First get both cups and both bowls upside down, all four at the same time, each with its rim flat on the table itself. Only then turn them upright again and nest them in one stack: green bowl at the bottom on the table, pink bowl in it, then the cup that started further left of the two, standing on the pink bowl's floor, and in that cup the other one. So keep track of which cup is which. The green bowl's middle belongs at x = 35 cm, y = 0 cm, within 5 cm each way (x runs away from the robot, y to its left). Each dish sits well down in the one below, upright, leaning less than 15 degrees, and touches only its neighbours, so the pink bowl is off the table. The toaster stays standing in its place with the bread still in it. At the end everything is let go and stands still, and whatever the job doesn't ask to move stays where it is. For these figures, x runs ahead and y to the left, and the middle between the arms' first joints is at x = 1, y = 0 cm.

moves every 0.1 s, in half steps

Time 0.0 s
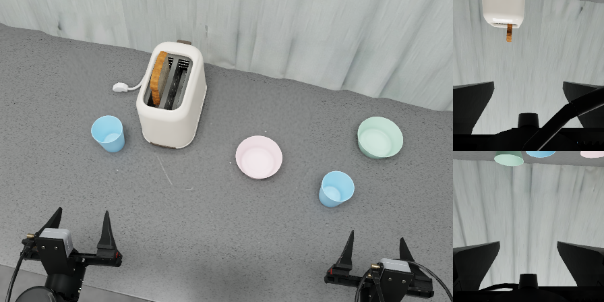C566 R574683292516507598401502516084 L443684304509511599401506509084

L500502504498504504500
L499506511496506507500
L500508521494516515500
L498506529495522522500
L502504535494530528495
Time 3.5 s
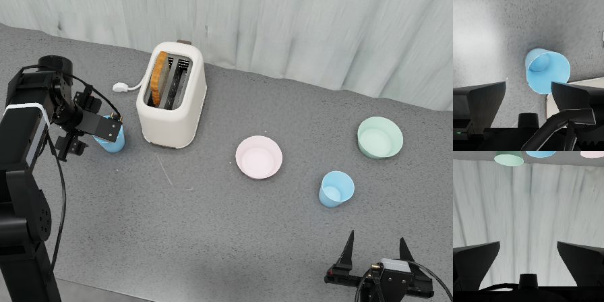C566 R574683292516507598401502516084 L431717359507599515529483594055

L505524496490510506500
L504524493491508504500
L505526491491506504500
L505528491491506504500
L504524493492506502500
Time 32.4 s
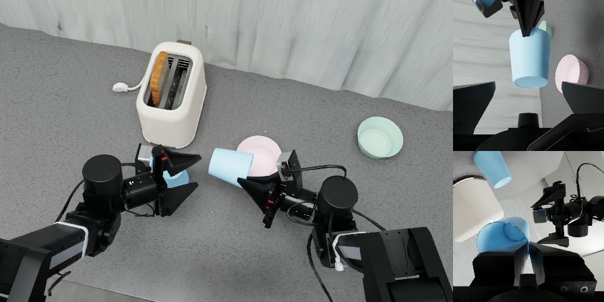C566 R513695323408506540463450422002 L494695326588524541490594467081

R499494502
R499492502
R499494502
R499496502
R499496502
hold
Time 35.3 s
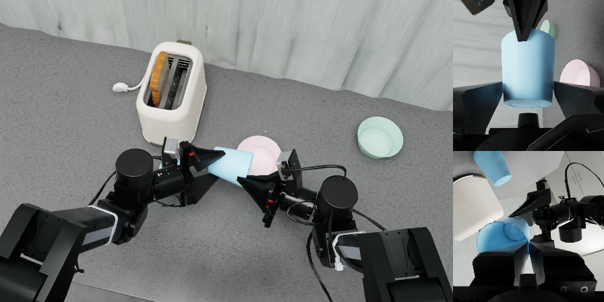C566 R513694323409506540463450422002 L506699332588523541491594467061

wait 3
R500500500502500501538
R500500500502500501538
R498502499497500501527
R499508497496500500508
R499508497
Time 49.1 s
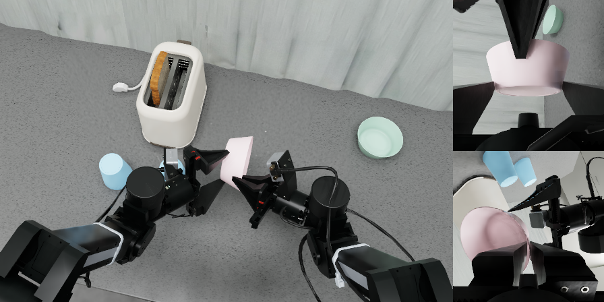C566 R511693323414516548450453427004 L508697330580524555495594467083

R491500488499492502497
R491498488499492502497
R491498488499492502497
R491498488499492502497
R491498488499492502497
R491498488499492502497
R491498488499492502497
R491498488499492502497
R491498488499492502497
R491498488499492502497
R497500496500496500497 L498502499
R504500505500500500497 L496502498
R504500505 L497502496
R505500503 L497502496
R504502505500502500537
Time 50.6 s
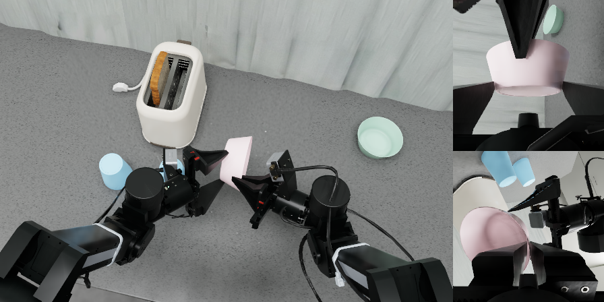C566 R510692322413515546452453426009 L508697329580523555495594467083

R504502505500502500537
R509504512499508497526
R520512527497518496507
R522512528497518496500
R517508523497516496500
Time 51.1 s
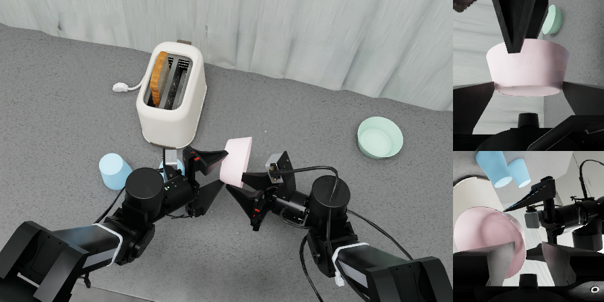C566 R510692321412514545454453425039 L508697329580524555495594466083

R510504515499510497500
R517502502498506495500 L487500502500500504490
R528498495498504492500 L475502505501500507490
R549504494495502484500 L449504506505502516490
R560514494491500475500 L434506505507504524490
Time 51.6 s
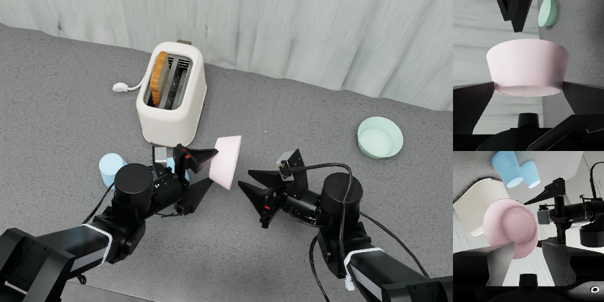C566 R517692322416522549447455428039 L501697331578529556489594467083

R544516494493500480500 L451504503506504519490
R540524501492500477500 L451508498506504523490
R550528513490500472500 L439508499507504529490
R550522518492500473500 L440506502507502529490
R551530519490500472500 L441508500507504529490
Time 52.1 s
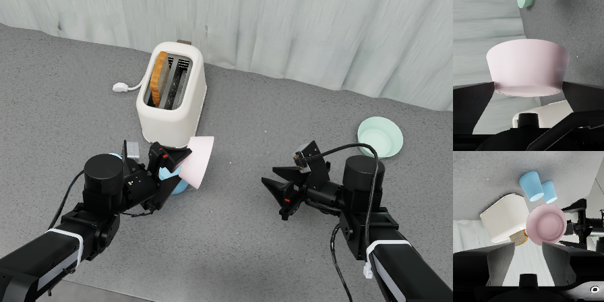C566 R529696325422541548438462432039 L486699331571541557470591471083

R557536521489500469500 L434508501508504532490
R551532519490502472500 L440506502507504529490
R551532519489502469500 L441504500509506530490
R557532524489502467500 L434504501510506533490
R553528520490502472500 L440504502507504529490
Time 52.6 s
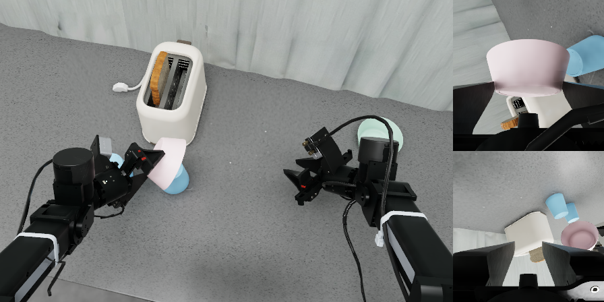C566 R542702332436562546428473436039 L470700332561554559449583477083

R552530517490500472500 L438506501507504529490
R556532523489500469500 L431506501508504532490
R550528520490502472500 L437502503509502530490
R550528518488502471500 L439508503509504530490
R555528521488502471500 L432512504508504532490
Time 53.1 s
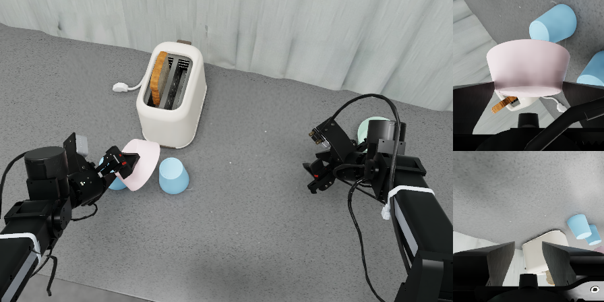C566 R555708338453578542423486438039 L455702332548563561432571481083

R553528520490502472500 L434514505509502530490
R552528517487502473500 L435518503509504530490
R553528520488500471500 L432524504509504530490
R556528519488502471500 L430528503506502531490
R554528518488502471500 L430528503506502531490
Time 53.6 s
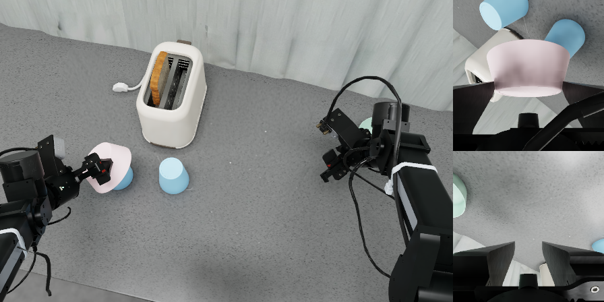C566 R568714344473589536420500440039 L438708333533569564417554485083

R555528521487502473500 L428526507509504530490
R555528521487502473500 L428526507511504531490
R556528519488502471500 L428526507511504531490
R554526518488502471500 L428524507510504533490
R554526518488502471500 L427524508508504532490
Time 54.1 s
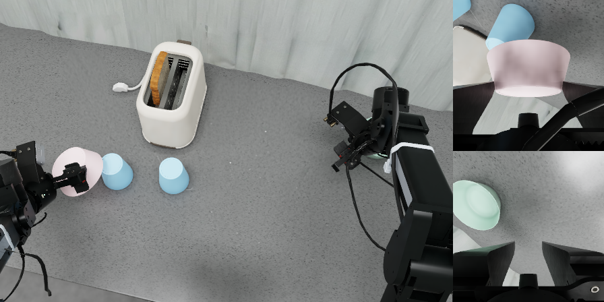C566 R581719350495595530420514441039 L421715333518572567407534488083

R554530518487504473500 L427526508511504531490
R556532519488504471500 L428528507511502531490
R551532516489502474500 L434524508509502530490
R543536512488502475500 L445532509508502527490
R534538509489502478500 L457540508507504524490
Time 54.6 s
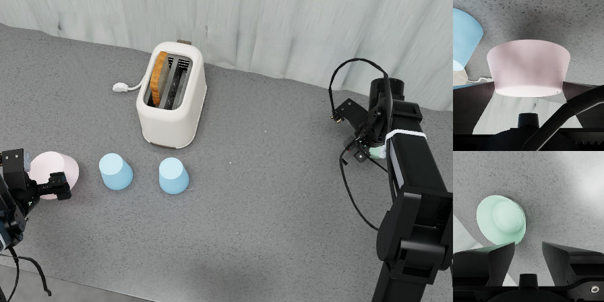C566 R593725356516596523424527441039 L406724334503571570401513491083

R525536504492502482500 L468536505507502520490
R511526501494500490500 L481528506508502515490
R504518502497500494500 L490524506506502510490
R501514503 L495522504505500507490
R499514502 L497518505503500506490
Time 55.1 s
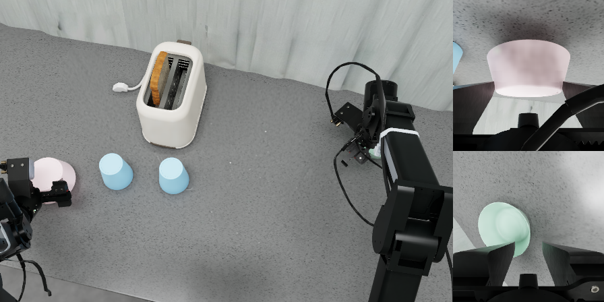C566 R595730356523595520425531441039 L403731334497569572400504492083

R498514499496500498500 L499514506503500506490
R498512499 L500512504
R496510498 L501512503
R496508498 L501512503503502504490
R496506498 L501512503
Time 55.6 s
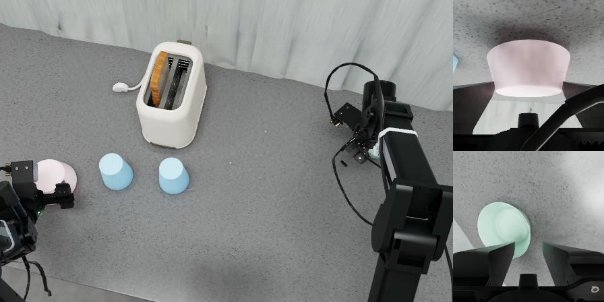C566 R596731357524595520426531441039 L403735334495568573400501492083

R496506498 L501510503
R497508496 L501504503
R497506496
R499504497
hold
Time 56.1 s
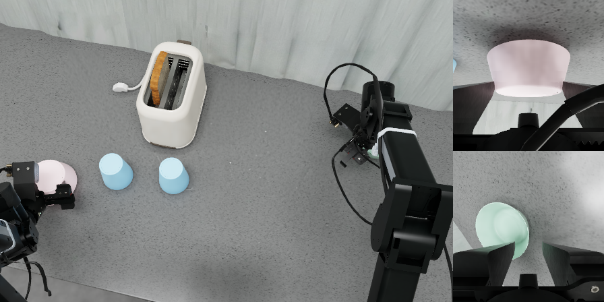C566 R595731356524595519426530440039 L402736334495568573400501492083

hold
hold
hold
R501516503 L502506501504500502490
R502530508 L502514501506500501490
R507546513 L500514500
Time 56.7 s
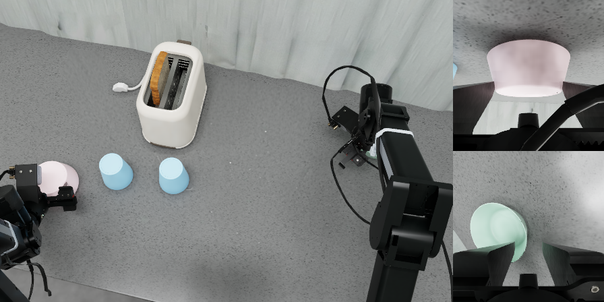C566 R595736357524596518426530440039 L403738334495567574400500493083

R510550515 L498508504
R511536513 L499506502
R511520508 L500506500
R510504507504500500461 L499504497498498499514
R506500506503500499461 L499504497
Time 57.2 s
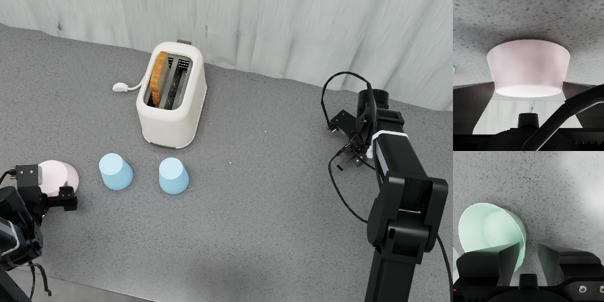C566 R597742358524595519425530441015 L403739335494565576400499493083

R504500502501500498476 L500504496
R504500502500500500495 L500504496
L501502498
hold
hold
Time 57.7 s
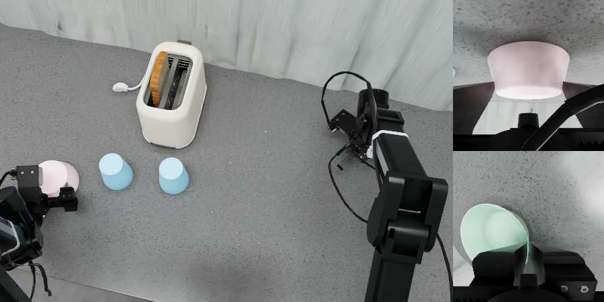C566 R597742359524595519425531441003 L403739334494566575400499493083

R503486499503498504498 L499488493499500497500
R503472499503498506498 L500478487
R490446497507498517498 L512460477499500490500
R478424495509496525498 L525450470495502484500
R457430486510496533498 L544454474494502477500
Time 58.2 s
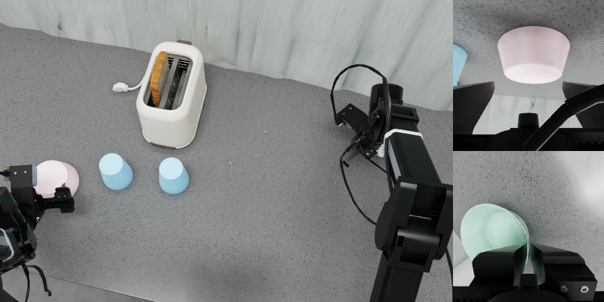C566 R595732357513596523423525441003 L405730331498567574400505492083

R443446476509496534498 L559466475491500470500
R447466476507496529498 L553478481492500473500
R443470479510496528498 L557482487492500473500
R434470478512498529498 L565484490493498471500
R434470480512498529498 L567482493493500471500
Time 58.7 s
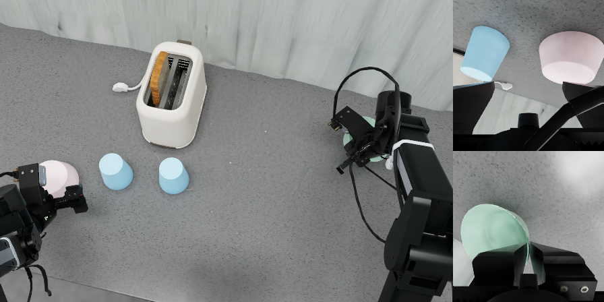C566 R583726350491596528420510440003 L419724327512570570404526491083

R431468481511498531498 L565482494493500471500
R428466477512496532498 L567480493492498468500
R432468479511496531498 L564478496493498471500
R431466481512496532498 L565480494493498471500
R428466477512498532498 L567478493492498468500
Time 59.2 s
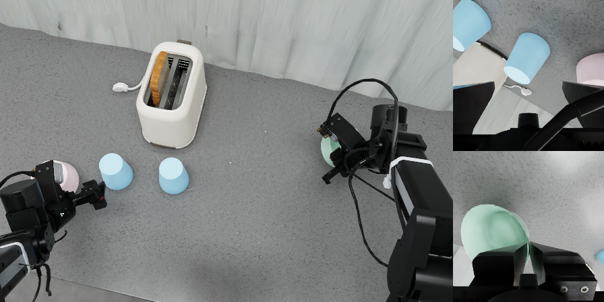C566 R568720343469589533421496439003 L434720326527570566412546488083

R432466479512498529498 L565478494493500471500
R429464480512496532498 L565478494493498471500
R429464475511496533498 L566478495493498471500
R433464477511496531498 L562478495495498472500
R430464478512496532498 L562478495493498471500
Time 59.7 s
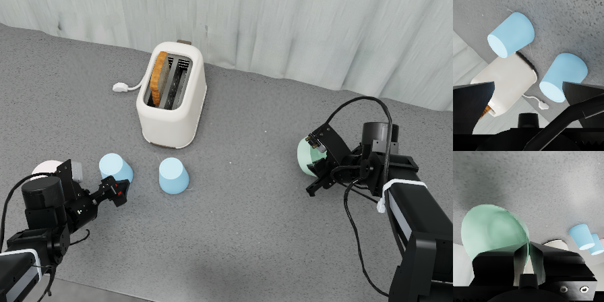C566 R553715337450578538425482437003 L450715324541566563424563483083

R429462475514496533498 L567474498494498469500
R433462477512496532498 L563474497495500472500
R432460479512496532498 L563472497495498472500
R429460475512496532498 L564472498496498470500
R434462476512496532498 L562472499496498470500
